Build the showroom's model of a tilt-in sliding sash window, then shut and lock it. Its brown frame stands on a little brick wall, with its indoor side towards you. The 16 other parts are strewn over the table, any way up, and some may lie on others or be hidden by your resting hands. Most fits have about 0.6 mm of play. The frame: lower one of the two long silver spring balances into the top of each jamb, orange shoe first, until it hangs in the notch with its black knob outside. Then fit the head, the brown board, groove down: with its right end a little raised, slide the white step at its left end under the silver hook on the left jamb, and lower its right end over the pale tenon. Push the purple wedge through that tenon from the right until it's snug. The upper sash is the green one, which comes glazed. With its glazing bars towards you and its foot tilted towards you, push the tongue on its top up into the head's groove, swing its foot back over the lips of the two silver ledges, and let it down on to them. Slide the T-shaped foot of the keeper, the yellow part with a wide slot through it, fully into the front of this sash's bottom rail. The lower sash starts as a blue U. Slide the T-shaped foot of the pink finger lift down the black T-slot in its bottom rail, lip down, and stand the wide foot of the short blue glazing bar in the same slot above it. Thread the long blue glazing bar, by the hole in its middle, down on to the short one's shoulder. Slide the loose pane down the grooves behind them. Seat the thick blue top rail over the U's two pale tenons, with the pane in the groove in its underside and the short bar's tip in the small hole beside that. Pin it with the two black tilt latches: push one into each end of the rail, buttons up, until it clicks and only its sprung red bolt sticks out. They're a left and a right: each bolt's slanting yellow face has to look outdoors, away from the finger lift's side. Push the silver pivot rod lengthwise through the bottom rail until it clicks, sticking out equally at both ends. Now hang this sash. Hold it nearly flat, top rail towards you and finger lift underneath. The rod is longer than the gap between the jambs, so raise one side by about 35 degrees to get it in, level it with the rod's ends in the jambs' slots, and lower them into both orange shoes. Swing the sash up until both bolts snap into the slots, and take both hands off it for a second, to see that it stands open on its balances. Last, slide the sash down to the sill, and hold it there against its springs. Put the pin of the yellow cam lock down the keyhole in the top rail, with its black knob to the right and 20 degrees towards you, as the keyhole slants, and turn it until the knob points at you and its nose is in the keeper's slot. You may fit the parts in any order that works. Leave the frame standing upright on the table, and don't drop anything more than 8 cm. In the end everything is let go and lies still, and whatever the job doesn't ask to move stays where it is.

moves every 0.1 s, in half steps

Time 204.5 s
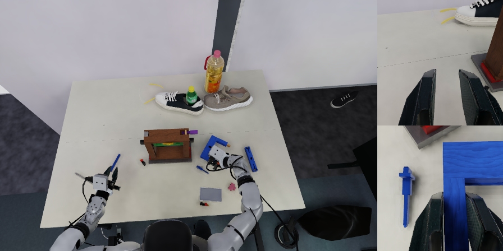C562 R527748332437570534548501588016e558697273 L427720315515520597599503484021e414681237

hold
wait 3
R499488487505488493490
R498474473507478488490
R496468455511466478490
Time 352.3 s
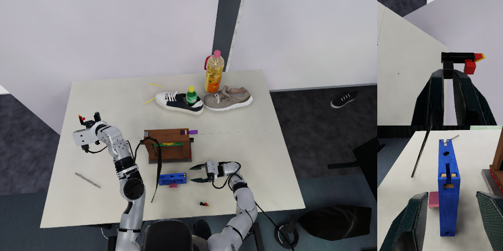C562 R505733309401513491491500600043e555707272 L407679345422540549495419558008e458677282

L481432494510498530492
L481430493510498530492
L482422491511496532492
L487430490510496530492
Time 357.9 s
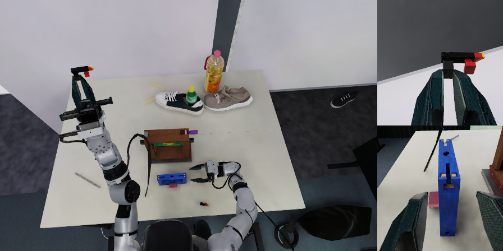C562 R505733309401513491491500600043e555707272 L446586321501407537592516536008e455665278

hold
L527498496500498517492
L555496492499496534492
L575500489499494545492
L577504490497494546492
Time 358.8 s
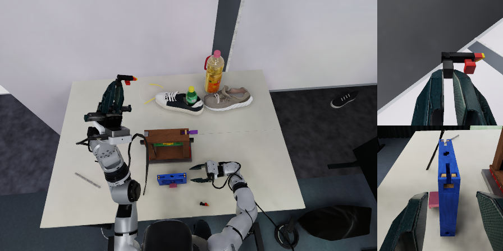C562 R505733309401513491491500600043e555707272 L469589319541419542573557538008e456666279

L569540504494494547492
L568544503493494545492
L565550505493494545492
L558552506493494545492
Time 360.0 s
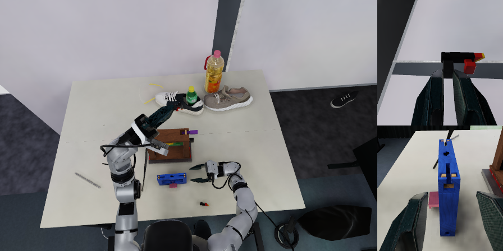C562 R505733309401513491491500600043e555707272 L494620324579476557508595529008e455673281

L516550504494498526492
L515562506493498529492
L510552506493498523492
L508554501492498525492
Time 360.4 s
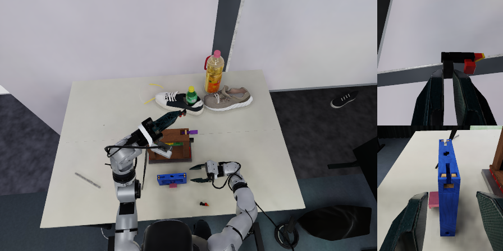C562 R505733309401513491491500600043e555707272 L497629325580491559493597525008e455675282

L507564503491498529492
L506554502493498523492
L502556501493500523492
L499564502491498527492
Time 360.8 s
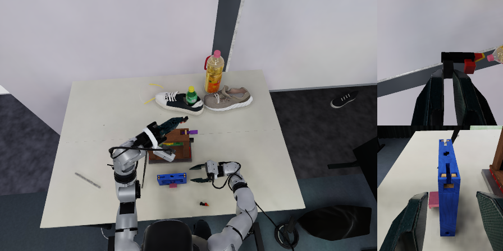C562 R505733309401513491491500600043e555707272 L498642327578510562473595519008e454679282

L497556501492500525492
L496556500492500525492
L492566499490498526492
L492560499491498522492e469514496
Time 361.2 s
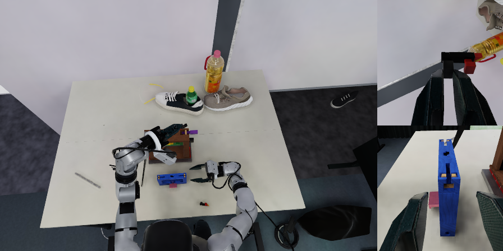C562 R505733309401513491491500600043e555707272 L497653328574526562458590513008e453682282

L491558496493500523492e464510494
L489568496490500526492
L496564494488502523492
L488560493488500523492
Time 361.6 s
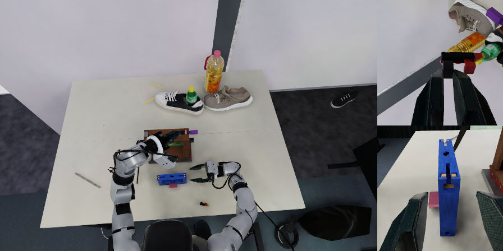C562 R505733309401513491491500600043e555707272 L495667328566544562441580506008e447684281

L481564493488500523492e466506488
L479560494489500522492e462502487
L480562490489502522492
L484566485487504523492
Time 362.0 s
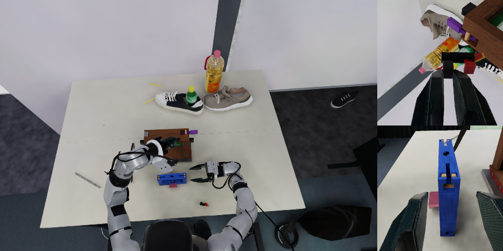C562 R505733309401513491491500600043e555707272 L491679327556558559428569500008e442685279

L477558488489502522492
L473556487489500522492e467498485
L469560485488500523492e463494481
L472560484487500521492
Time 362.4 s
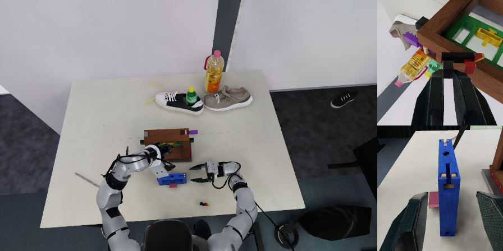C562 R505733309401513491491500600043e555707272 L485692325543572555416554495008e437686277

L479558478486504518492
L468558478487502521492
L465554480487502521492e473494482
L466552478487504521492e471488480
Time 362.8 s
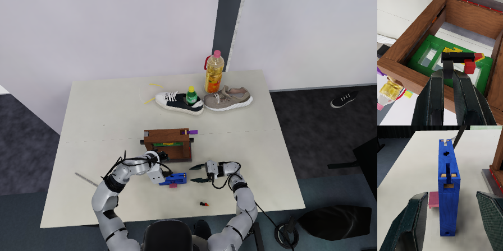C562 R505733309401513491491500600043e555707272 L478704321531582548408539491008e434688275

L465556475487504521492
L471554471486506518492
L464550471486504518492
L461548469487504521492e478490480
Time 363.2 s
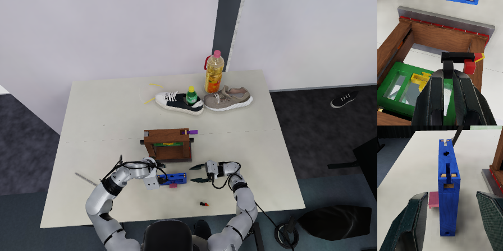C562 R505733309401513491491500600043e555707272 L471715316518590540403523491008e430688272

L461548469488504519492e476484480
L462548465486504518492
L470542467486504514492
L473532472488504513492
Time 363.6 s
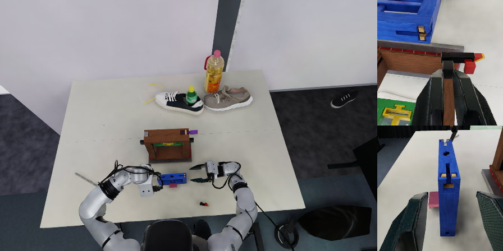C562 R505733309401513491491500600043e555707272 L464725310506595531401509493008e426686269

L478522480492502510492e489486489
L486516486495502507492e496480494
L496514488496502505492
L504514491495500502492
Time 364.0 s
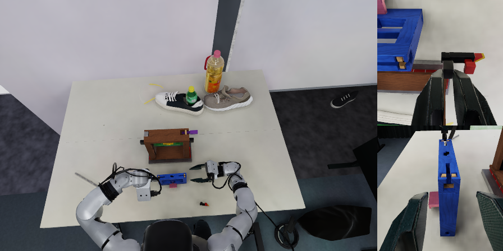C562 R505733309401513491491500600043e555707272 L461730306500597525400501495008e425685268

L511500500
L517494505
L520490508e510482508
L520488510504498495492e510476508
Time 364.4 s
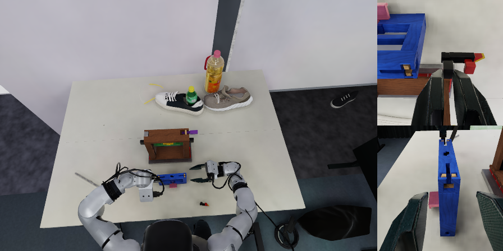C562 R505733309401513491491500600043e555707272 L463731306498597525400499495008e427684269

L520490508502498494492
L516496502500498494492
L516490504500498494492
L510488506502498494492
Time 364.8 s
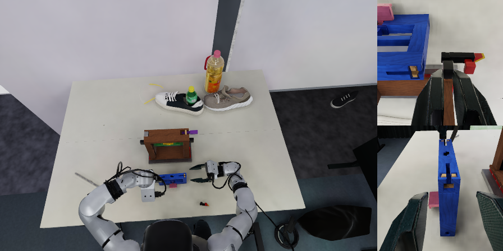C562 R505733309401513491491500600043e555707272 L464731306498597525400499496008e428682270

L510488508502498494492
L508486507503496493492
L508486507503496493492
L506488507502498494492
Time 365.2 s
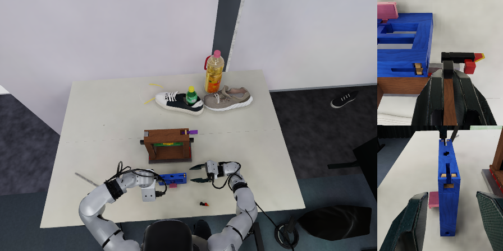C562 R505733309401513491491500600043e555707272 L465730306499597525400501495008e428682270

L502494505
L501496503
hold
hold
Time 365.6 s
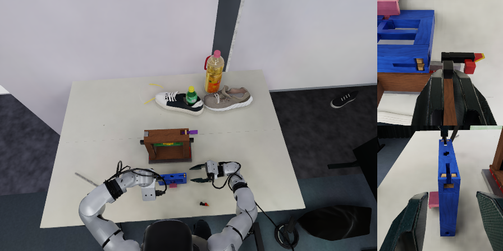C562 R505733309401513491491500600043e555707272 L465730307500597525400502495008e428682270

hold
hold
R479504498502500501490
R463506496502500501490
R460506492500498500495
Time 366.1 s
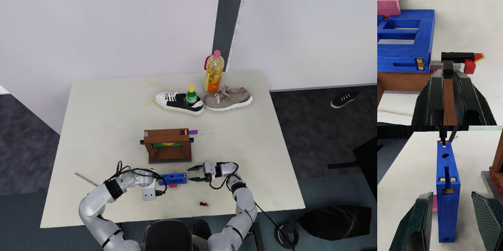C562 R502733309401513492492500600034e555707272 L465729307500597525400502495008e428682270

R464506492
R467504495
R471504497
R475502497
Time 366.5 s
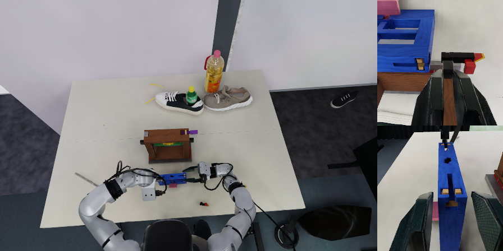C562 R497734309401513492492500600034e554707273 L465729307500597525400502495008e428682270

R480502496
R480500496
R480500496
R482500497
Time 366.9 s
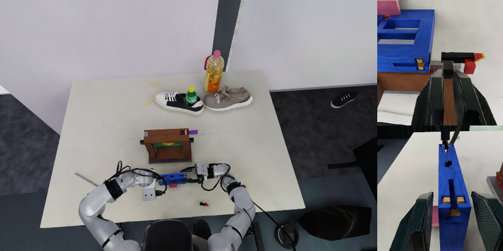C562 R494734308401513492492500600034e553707273 L465729307500597525400502495008e428682270

R488502497
R492500499
R496500500503500499466
R496500500503500499466
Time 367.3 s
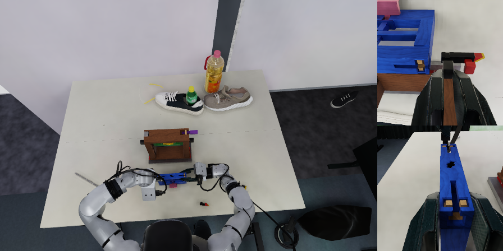C562 R493734308401513492492500600022e553708273 L465729307500597525400502495008e428682270

R496498499502498501479
R498498499502498501479
R498498499502500501479
R497502501
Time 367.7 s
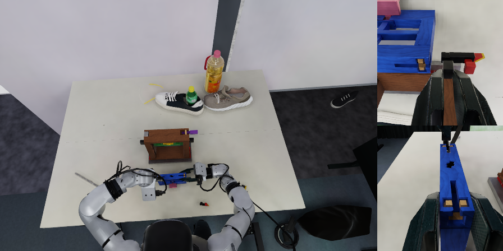C562 R493734308401513492492499600022e553708273 L465729307500597525400502495008e428682270

R498504499
hold
hold
hold
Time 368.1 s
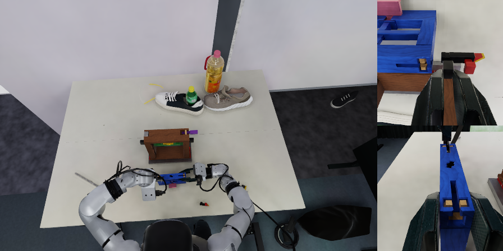C562 R493734308401513492491498600022e553708273 L465729307500597525400502495008e428682270

hold
L504500501
L507500503502498501492
L507498503
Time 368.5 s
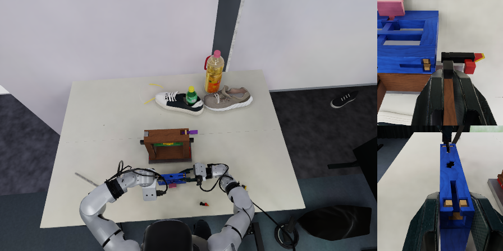C562 R493734308401513492491498600022e553708273 L466729307500597526400502495008e429682271

L507498505503496503492
L504500501e507486503
Le504486501
L496504499
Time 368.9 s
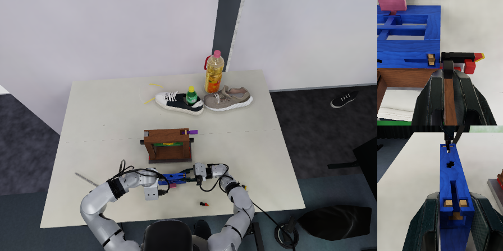C562 R493734308401513492492498600022e553708273 L467729307498596528400500494008e430680271

L497506497
L498502499
L498502499
hold
L500502500
L502500501
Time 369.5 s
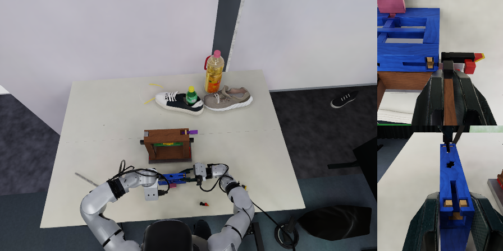C562 R493734308401513492492498600022e553708273 L467729307498596527400500493008e430680271

L504500500
L504500500
L504500500e506484502
L504500500e506480502
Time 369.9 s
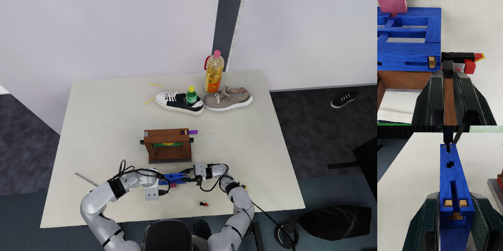C562 R493734308401513492492498600022e553708273 L468729307498596527400500493008e430680271

L504502500
L503504499
L504500500
L508498501
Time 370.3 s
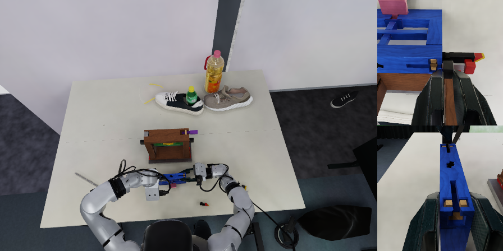C562 R493734308401513492492498600022e553708273 L468729307498596526400500493008e431678272

L510498502
L512498503
L514498502
L514498502e509488504
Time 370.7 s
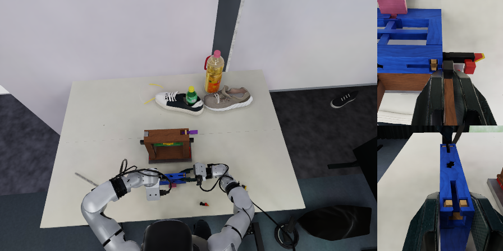C562 R493734308401513492492498600022e553708273 L468729307496596527400498492008e431678272

L513498501e507488503
L512500498
L505502498
hold
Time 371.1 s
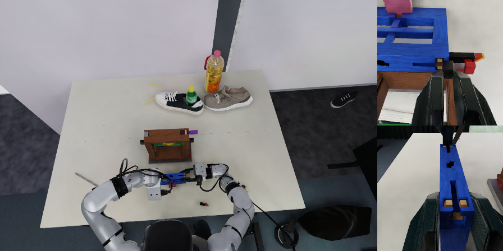C562 R493734308401512492492498600022e553708273 L470729307498596527400500493008e432677273

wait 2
L511500500
L521502502
L525502502
L527502502
